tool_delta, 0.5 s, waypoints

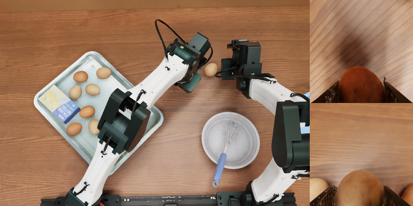R 260 845 449, -3 75 66, 100 0 5, 44. L 92 853 378, 10 99 13, 80 0 -60, 44. Camera 898, -1 94 34, 100 1 0

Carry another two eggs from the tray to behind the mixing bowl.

R480504515499500501496 L496503516500500501496
